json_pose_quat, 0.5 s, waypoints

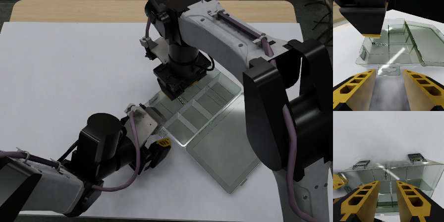R 369 -20 53, 1 1 -100, 65 -76 0, 31. L 270 35 31, 59 -61 -53, -71 -70 0, 52. Camera -1 0 706, 43 2 -90, 1 -100 -1
{"right": {"position": [0.369, -0.020, 0.053], "rotation": [0.003, -0.938, -0.347, -0.004], "gripper": 0.031}, "left": {"position": [0.270, 0.035, 0.031], "rotation": [0.189, 0.806, -0.337, 0.447], "gripper": 0.052}}

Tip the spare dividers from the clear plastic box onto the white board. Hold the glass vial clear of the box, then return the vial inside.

{"right": {"position": [0.366, -0.023, 0.009], "rotation": [0.000, -0.946, -0.324, 0.012], "gripper": 0.030}, "left": {"position": [0.275, 0.029, 0.033], "rotation": [0.188, 0.806, -0.333, 0.451], "gripper": 0.025}}
